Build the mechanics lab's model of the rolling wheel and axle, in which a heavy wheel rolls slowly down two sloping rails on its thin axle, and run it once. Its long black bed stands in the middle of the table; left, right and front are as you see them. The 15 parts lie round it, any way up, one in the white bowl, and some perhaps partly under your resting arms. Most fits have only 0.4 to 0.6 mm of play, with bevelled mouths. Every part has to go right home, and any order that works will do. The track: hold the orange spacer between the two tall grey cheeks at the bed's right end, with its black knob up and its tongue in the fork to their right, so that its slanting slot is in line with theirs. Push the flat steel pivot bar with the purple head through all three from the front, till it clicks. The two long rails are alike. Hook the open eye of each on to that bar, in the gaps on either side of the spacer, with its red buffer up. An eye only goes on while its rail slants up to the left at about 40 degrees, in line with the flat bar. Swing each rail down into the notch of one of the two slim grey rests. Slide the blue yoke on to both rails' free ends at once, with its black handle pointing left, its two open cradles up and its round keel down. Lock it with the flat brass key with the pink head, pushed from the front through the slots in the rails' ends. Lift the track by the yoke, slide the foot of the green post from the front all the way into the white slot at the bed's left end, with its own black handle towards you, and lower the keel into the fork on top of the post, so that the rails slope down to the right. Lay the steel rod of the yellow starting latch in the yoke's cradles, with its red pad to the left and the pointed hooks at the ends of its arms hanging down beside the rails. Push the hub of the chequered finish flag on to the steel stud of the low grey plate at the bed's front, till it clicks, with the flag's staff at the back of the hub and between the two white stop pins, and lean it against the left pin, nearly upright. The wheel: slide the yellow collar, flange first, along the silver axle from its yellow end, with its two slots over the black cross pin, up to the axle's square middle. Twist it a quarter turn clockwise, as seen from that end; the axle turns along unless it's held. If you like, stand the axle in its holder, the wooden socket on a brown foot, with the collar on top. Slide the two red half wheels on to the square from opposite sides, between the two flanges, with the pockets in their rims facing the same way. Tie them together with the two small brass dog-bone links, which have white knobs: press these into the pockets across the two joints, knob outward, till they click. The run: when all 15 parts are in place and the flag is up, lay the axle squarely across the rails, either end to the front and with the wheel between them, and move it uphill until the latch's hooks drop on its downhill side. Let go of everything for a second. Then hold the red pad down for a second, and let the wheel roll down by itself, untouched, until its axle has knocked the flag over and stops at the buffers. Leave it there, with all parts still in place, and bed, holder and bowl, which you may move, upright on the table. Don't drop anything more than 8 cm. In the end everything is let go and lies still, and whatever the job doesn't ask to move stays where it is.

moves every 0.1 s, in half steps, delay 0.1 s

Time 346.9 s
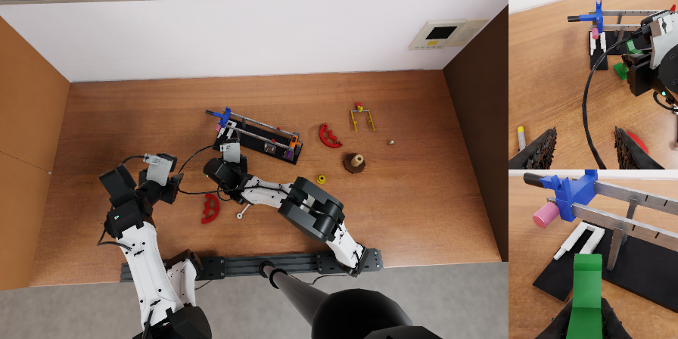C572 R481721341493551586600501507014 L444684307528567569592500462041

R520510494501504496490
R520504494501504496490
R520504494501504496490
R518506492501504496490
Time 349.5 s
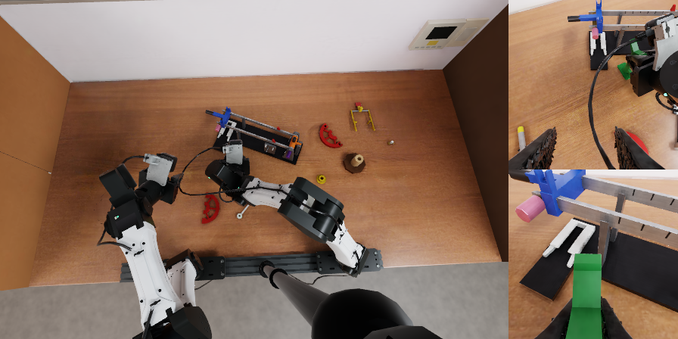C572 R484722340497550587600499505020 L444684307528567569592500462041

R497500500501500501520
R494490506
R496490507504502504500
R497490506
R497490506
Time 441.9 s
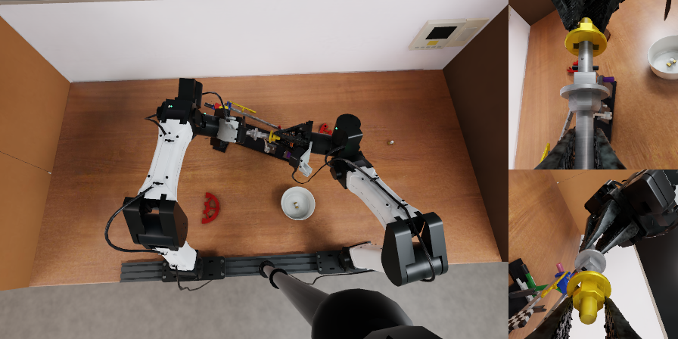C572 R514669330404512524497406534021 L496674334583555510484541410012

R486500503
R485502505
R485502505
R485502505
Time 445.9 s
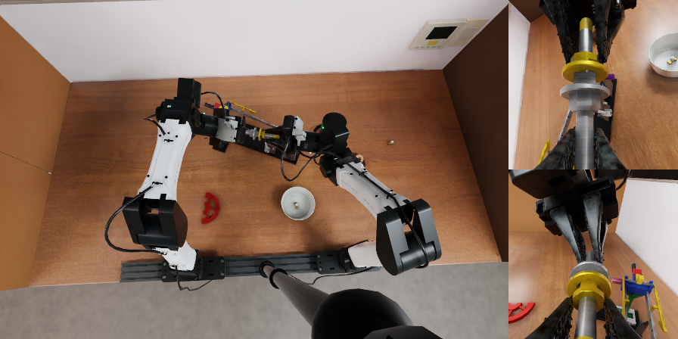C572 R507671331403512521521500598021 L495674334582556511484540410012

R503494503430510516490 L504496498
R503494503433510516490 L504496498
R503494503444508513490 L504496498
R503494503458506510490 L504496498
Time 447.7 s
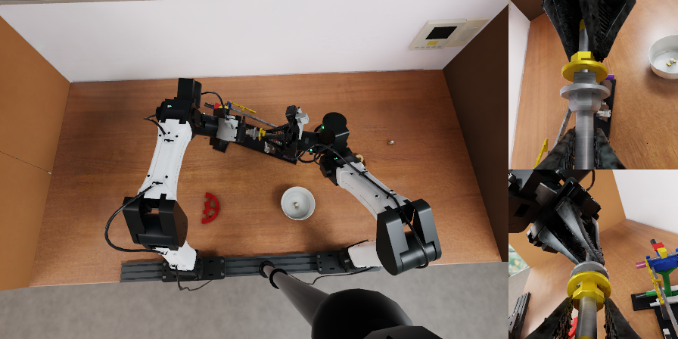C572 R507671331403512521524542588021 L496674334583555510485539409018

R503496503 L496502502503500503520
R501494499 L476510511503494508500
R503494497 L475512512503492511500
R501494496 L476512511502492510500
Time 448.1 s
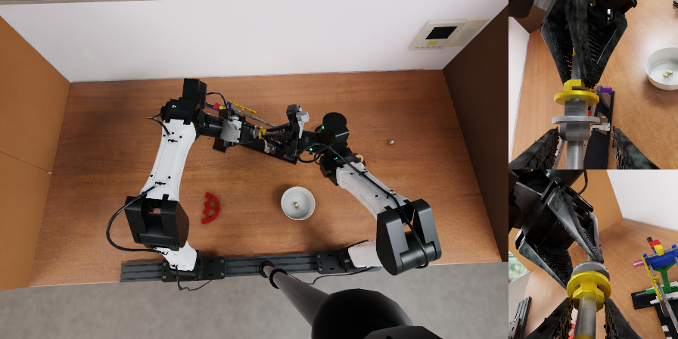C572 R508672332403512523526545585021 L499673332585552507483539410038

R501494496 L479512510502494510500
R501494496 L483510509502496507500
R501494496 L492506503
R500494497 L496502502
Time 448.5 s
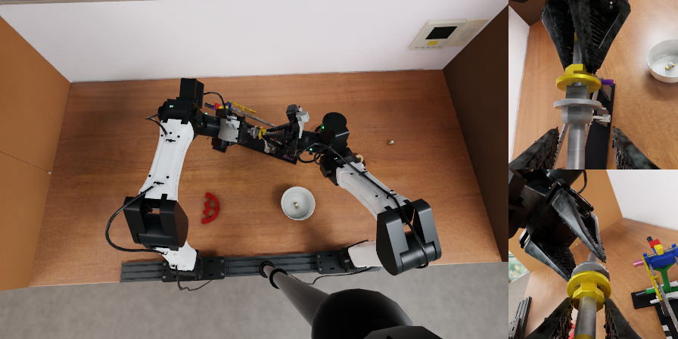C572 R508671332403512523526545585021 L497674334583555509484539409038

R500496497
hold
hold
hold
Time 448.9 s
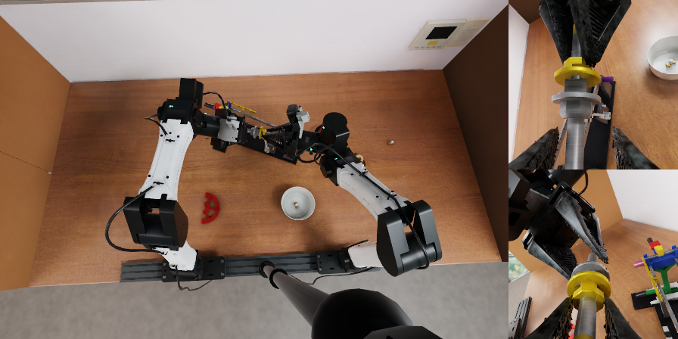C572 R508671332403512523526545586021 L497674334583556510484540410038

L487490499
L472482498
L435472493496484502500
L406468488492472503500
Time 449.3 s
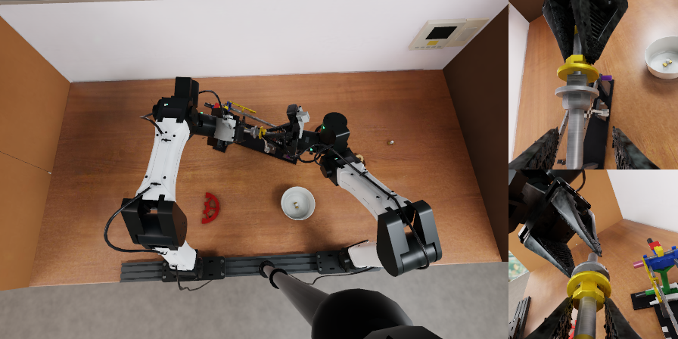C572 R508671332403512523526544586021 L491672333582556511486538408038

R509504514497504497490 L385480468480444506500
R516510529493512493490 L374486450476422508500
R541520567485528486490 L379510430465404502500
R566528604481544476490 L382532424455392496500
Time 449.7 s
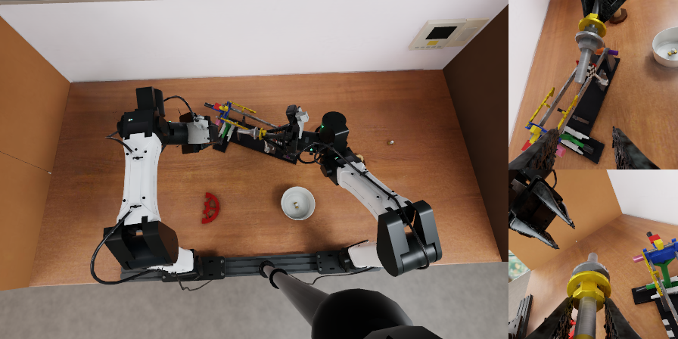C572 R509673333404517524529549582021 L470668327572560536519533407038

R602544627475560468490 L389558422451386484500
R622560633472566460490 L395570422453384477500
R643574616466566454490 L409574425460388473500
R655576601466564449490 L418574430465394470500
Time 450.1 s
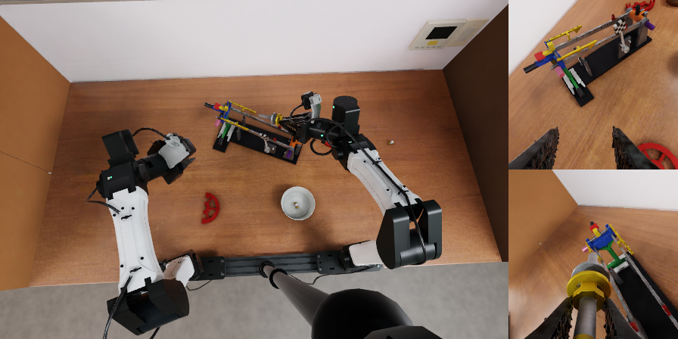C572 R530682351424546546565555552021 L451676314543564563574515434038

R667572573463558446490 L441562446474418472500
R677570552463554443490 L458552460480438478500
R682562521459548442490 L478538479485464483500
R684558498455544440490 L490530488488478489500
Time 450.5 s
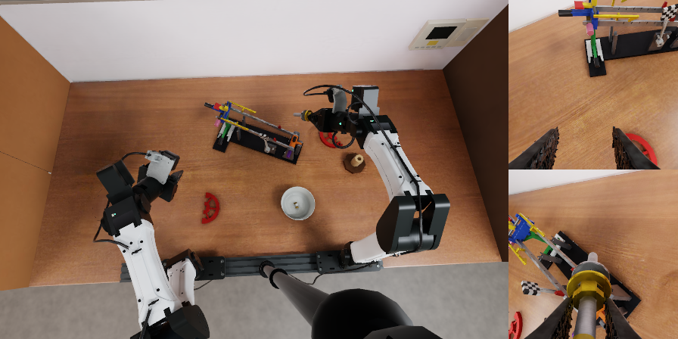C572 R553690354451573547587545521021 L444681308530566569590504457038

R679546471450536442490 L497524494493488493500
R674536456449530443490 L498522496494492494500
R654524445453522450490 L500520494496494496500
R636518444456518456490 L501520496496496496500
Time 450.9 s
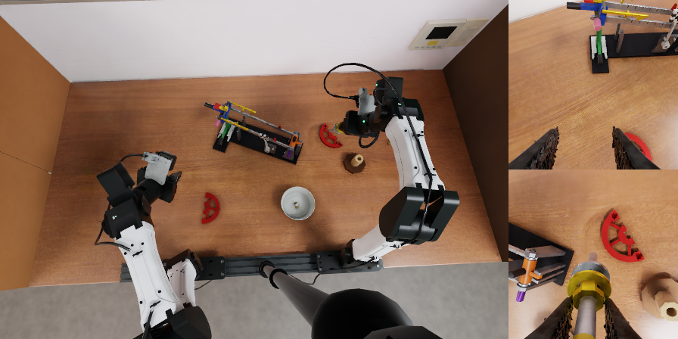C572 R581693343481595524597521492021 L444682308528566569592501461038

R609512446461512463490 L501516496
R592512452465508470490 L500508497
R575514458470506474490
R564518462473504480490
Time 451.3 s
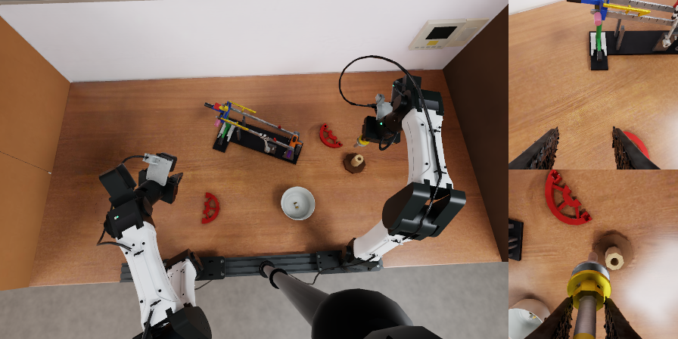C572 R592692335493599510599508486021 L444683307528567569593500462038

R540532478480502484490
R522542491487502488490
R511548494488500492490
R507554493486502495490
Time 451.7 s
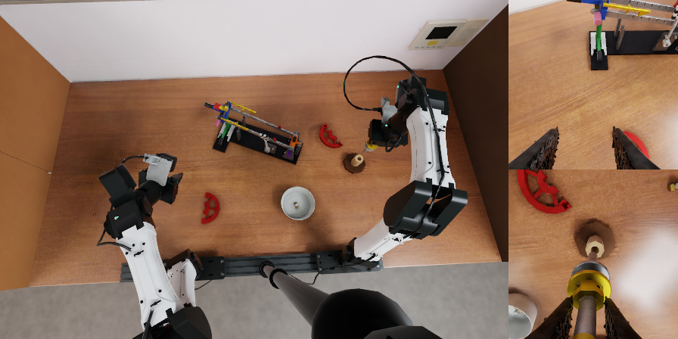C572 R596693333499600506599502485021 L444683307528567569593500462038

R505548489487502496490
R504544490487502496490
R504540490487502499490
R503534491489502497490
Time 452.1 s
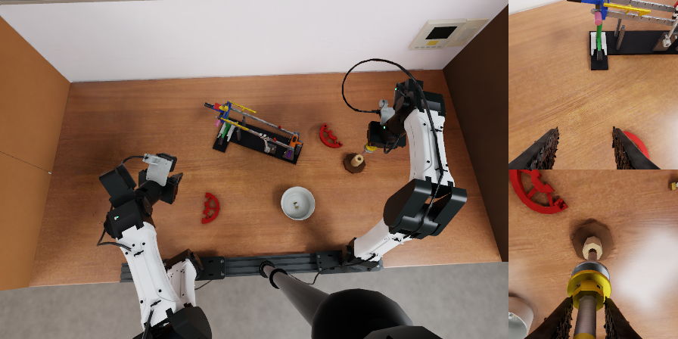C572 R596695333499600505599501485021 L444683307528567569593500462038

R503534491489502497490
R503534491489502497490
R503534491489502497490
R504528493490502499490
R504516496493502499490
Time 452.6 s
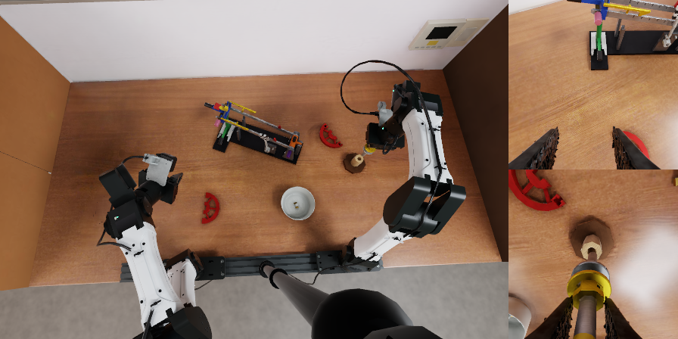C572 R596698332500600501599501486021 L444683307528567569593500462038

R501506499
hold
hold
hold
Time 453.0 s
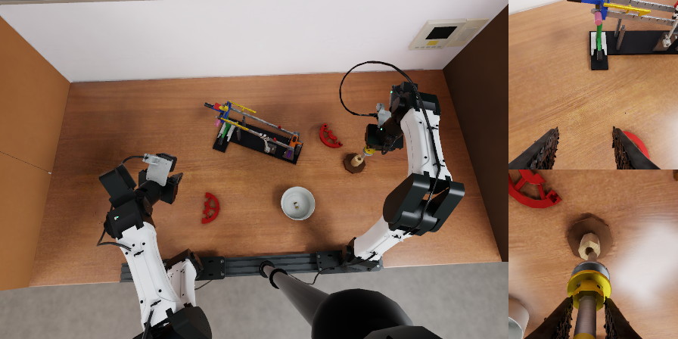C572 R597699332500600500599500485021 L444683307528567569593500462038

R500502497
R500506497503500503490
R498510496503498506490
R497510497503498506490
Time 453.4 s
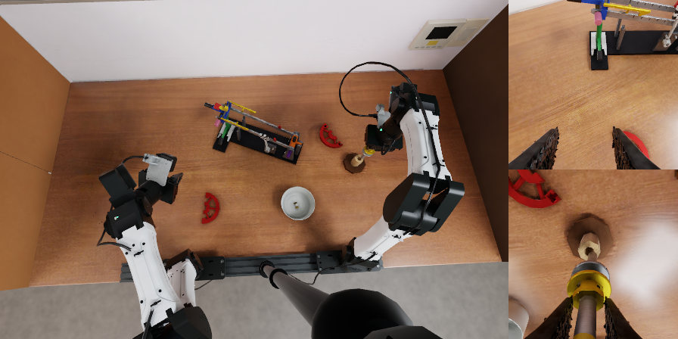C572 R596701331500600499599500485021 L444683307528567569593500462038

R496504499504498504490
R497502500504498504490
R497500500504498504490
R499496501504498504490
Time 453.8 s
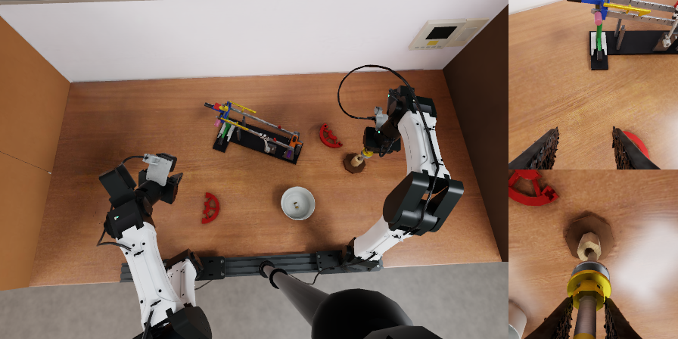C572 R596703331500600499599500485021 L444683307528567569593500462038

R497496500504498504490
R497496500504498504490
R496496502504496504490
R496496502504496504490
R497496500504498504490
R496496502504498504490
R496496502
R496496502
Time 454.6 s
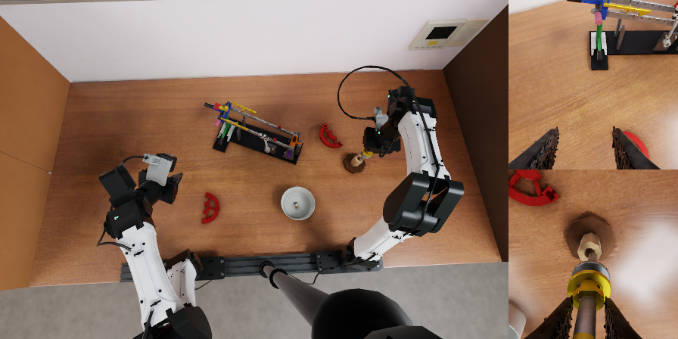C572 R596703331500600500599500486021 L444683307528567569593500462038

R496496502
R497496500
hold
R500496500
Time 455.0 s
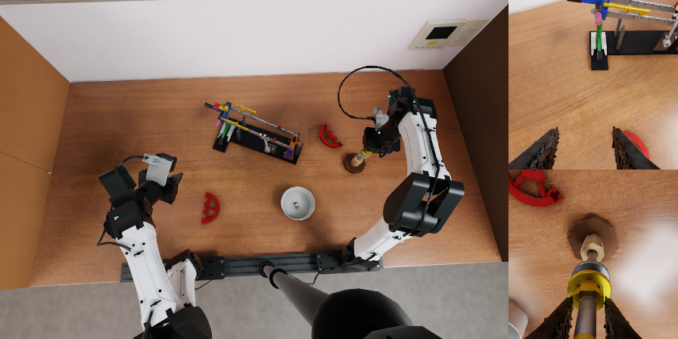C572 R595703331497600501599503486021 L444683307528567569593500462038

R503494500
R503494500
R504494501
R504496501
R504494501
R504496501
R504496501
R504496501
R503496500
R504496501
R504496501
R501498501
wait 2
R500500503
R500504503
R500506503497500500490
R500508500
R500512503
R500516503
R500516500
R500516500
R500516500
R500516500
R500516500
R499516499
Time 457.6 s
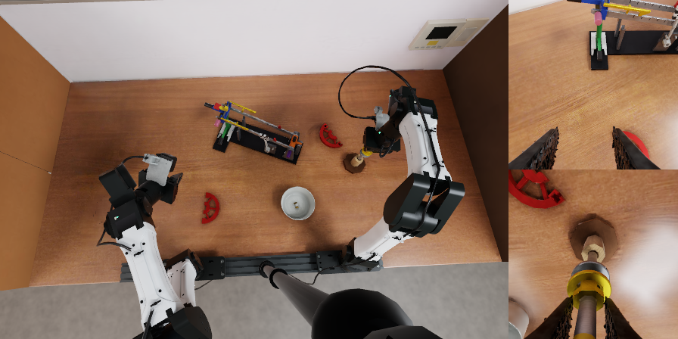C572 R596703332497600502599503486021 L444683307528567569593500462038

R500514497494500500490
R498514496493500502490
R498512496
R500506497
